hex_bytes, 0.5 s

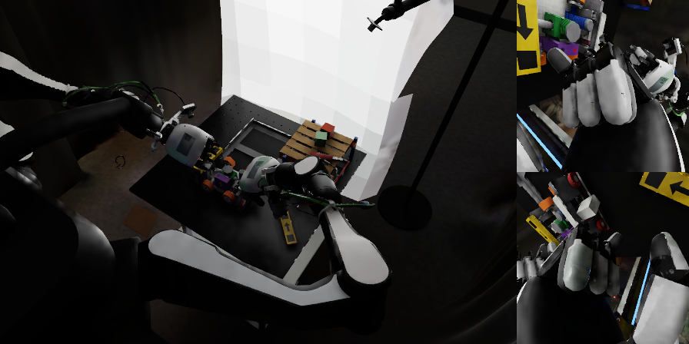R 26 814 567, -12 95 -29, 70 -13 -70, 39, tips 36 103 71, 37 39 77, 23 74 6, 39 72 -7, 54 70 -19. L -155 807 717, 2 100 -2, 85 -3 -52, 32, tips 35 -103 74, 36 -45 77, 19 -74 13, 34 -73 -1, 49 -73 -14. Camera 899, 0 77 64, 100 0 0

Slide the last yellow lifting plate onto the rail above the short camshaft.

8E289E86E7E197840D9AB80080080080080080080080080080080080080080080061A6487266256B884A9B2800800800800800800800800800800800800800800800
